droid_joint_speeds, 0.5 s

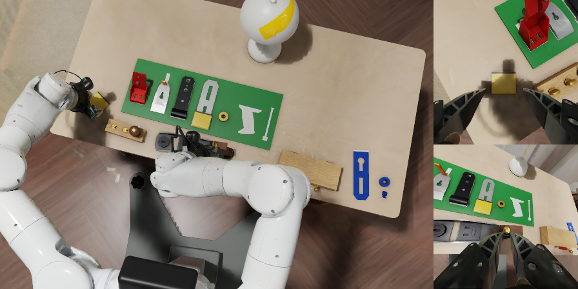R joints 15 -87 -35 -103 160 -9 -76, 415 -14 130, 51 -27 -81, 3 -94 34, 17. L joints -8 -39 53 -62 -81 26 -33, 497 407 45, 22 -15 -96, -57 -82 0, 69. Camera 163 -93 1413, 20 5 -98, 20 -98 -1

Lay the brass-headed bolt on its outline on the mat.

[-0.02, -0.02, -0.07, 0.05, -0.01, 0.00, 0.07, 0.79, 0.00, 0.00, 0.00, 0.00, 0.00, 0.00, 0.00, 0.17]
